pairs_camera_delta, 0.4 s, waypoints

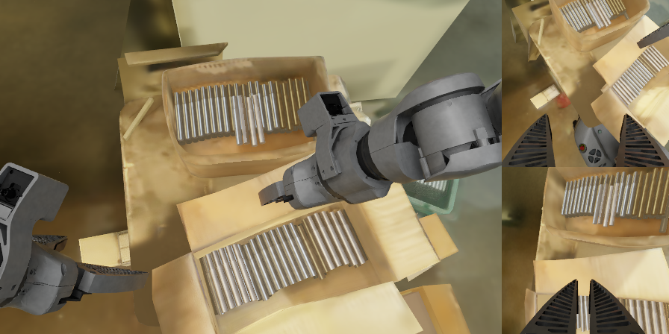R 33 47 660, -43 25 87, 87 -14 47, 19. L -200 125 554, 20 19 96, 92 31 -25, 119. Base. Camera 1508, 3 -32 -95

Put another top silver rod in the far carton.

R: position x=-2 y=+98 z=-15 rotation rx=-6.1 ry=-5.2 rz=-4.3 grip=-1 | L: position x=+0 y=+0 z=+0 | base forward=+0 left=+0 turn_left=+0.0
